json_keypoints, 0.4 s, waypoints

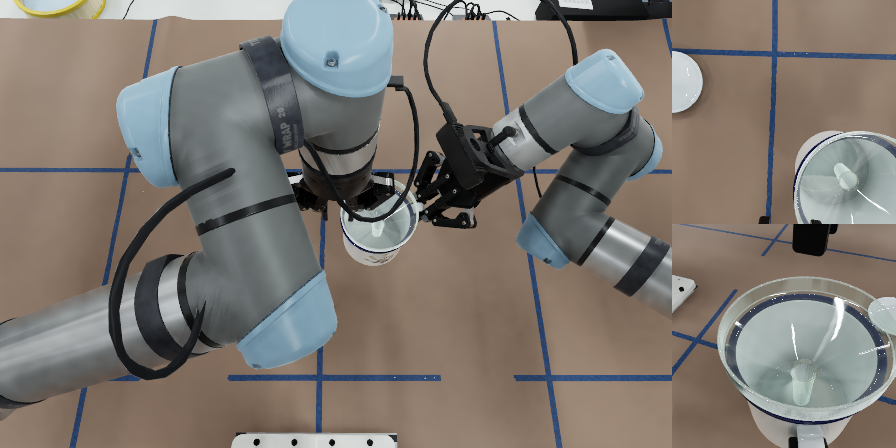R 443 -157 151, -21 61 -77, 95 32 0, 15. L 411 -37 248, 0 0 -100, -1 -100 0, 28. Camera 189 -29 785, 35 -1 -94, -1 -100 1
{"right": {"points": [468.1, -229.6, 243.5, 426.5, -162.4, 151.5, 459.9, -151.0, 151.5]}, "left": {"points": [410.9, -36.8, 367.9, 410.6, -60.6, 247.9, 411.2, -13.1, 247.9]}}

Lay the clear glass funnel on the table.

{"right": {"points": [468.2, -229.1, 243.3, 433.6, -159.5, 151.3, 452.5, -153.0, 151.3]}, "left": {"points": [419.1, -39.6, 332.4, 420.9, -65.1, 212.7, 421.6, -17.1, 212.2]}}
